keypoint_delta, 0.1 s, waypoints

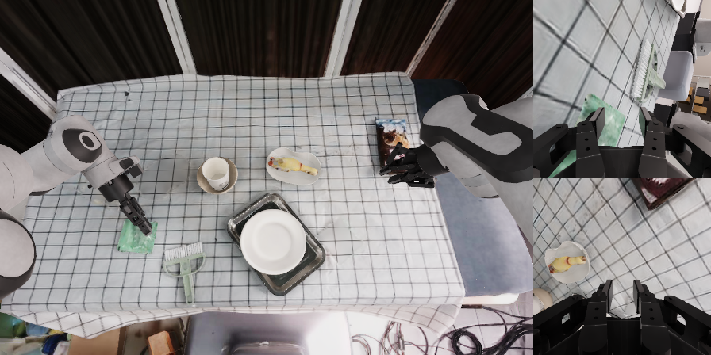R 302 701 316, -42 90 10, 73 40 -56, 24. L -336 826 217, 49 57 -66, 34 -82 -46, 40. Camera 865, -1 92 40, 100 1 0

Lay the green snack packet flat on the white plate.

R500501501503501497496497502 L471498470512504514512497507
